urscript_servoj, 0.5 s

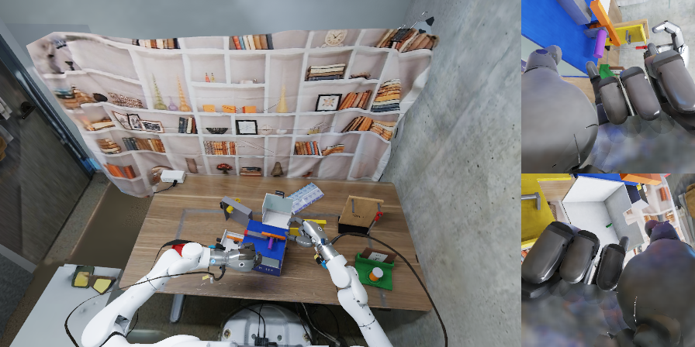R joints -70 -39 0 -140 -11 -17 16, 494 -73 322, 28 79 -55, -96 24 -15, 27, tips -55 -138 237, -51 -173 236, -21 -135 138, -1 -137 134, 13 -143 127. L joints 50 74 13 -132 98 -35 35, 419 73 253, 77 -29 -57, -13 -94 30, 35, tips -66 143 219, -65 187 218, -33 154 123, -15 157 118, 1 164 112. Camera -62 9 1343, 64 3 -77, 4 -100 -1
servoj([-1.2293, -0.6773, -0.0049, -2.4411, -0.1855, -0.3026, 0.2837]) # right
rq_move(181) # right
set_thumb([-0.055, -0.138, 0.237]) # right
set_index([-0.051, -0.173, 0.236]) # right
set_middle([-0.021, -0.135, 0.138]) # right
set_ring([-0.001, -0.137, 0.134]) # right
set_little([0.013, -0.143, 0.127]) # right
servoj([0.8714, 1.2964, 0.2249, -2.3110, 1.7186, -0.6153, 0.6187]) # left
rq_move(161) # left
set_thumb([-0.066, 0.143, 0.219]) # left
set_index([-0.065, 0.187, 0.218]) # left
set_middle([-0.033, 0.154, 0.123]) # left
set_ring([-0.015, 0.157, 0.118]) # left
set_little([0.001, 0.164, 0.112]) # left

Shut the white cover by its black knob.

servoj([-0.6808, -0.7862, -0.2449, -2.1573, -0.3181, -0.1449, 0.3882]) # right
rq_move(157) # right
set_thumb([-0.056, -0.135, 0.238]) # right
set_index([-0.053, -0.177, 0.237]) # right
servoj([0.9985, 1.2178, 0.0636, -1.8367, 1.2825, -0.8433, 0.6153]) # left
rq_move(156) # left
